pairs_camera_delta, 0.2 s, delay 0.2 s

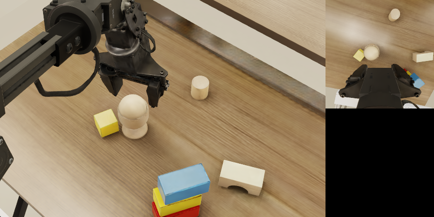R -37 -24 603, 10 55 83, 92 27 -29, 49. Camera 601, 0 -59 -80

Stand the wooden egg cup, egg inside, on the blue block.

position x=-26 y=+16 z=+28 rotation rx=-2.8 ry=-6.9 rz=+0.8
